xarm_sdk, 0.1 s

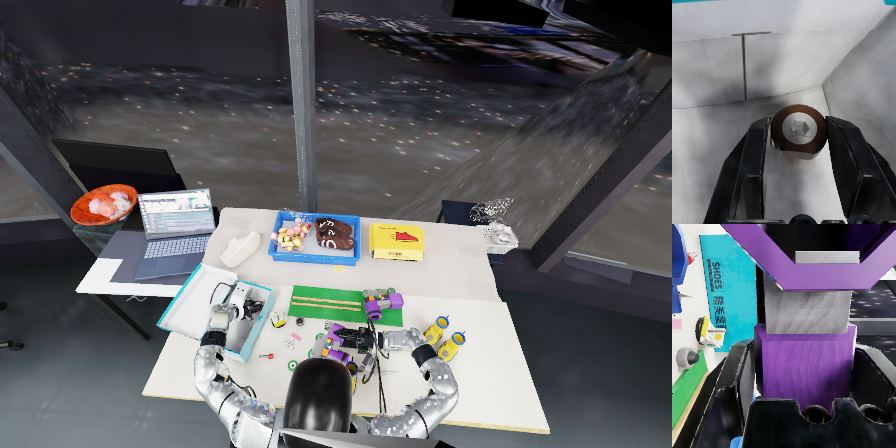R 253 -12 164, -4 100 -1, 0 1 100, 51. L 382 282 46, 62 -38 -68, -38 -91 16, 31. Camera -85 -15 1019, 67 5 -74, 11 -99 3
right.set_servo_cartesian([252.6, -11.7, 164.3, 90.7, 0.1, -177.7])
right.set_gripper_position(522)
left.set_servo_cartesian([382.2, 282.1, 45.8, 166.7, -45.5, -13.4])
left.set_gripper_position(318)

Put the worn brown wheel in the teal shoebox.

right.set_servo_cartesian([252.5, -11.6, 164.0, 90.7, 0.0, -177.6])
right.set_gripper_position(107)
left.set_servo_cartesian([384.7, 276.3, 22.3, 165.6, -42.6, -11.6])
left.set_gripper_position(0)
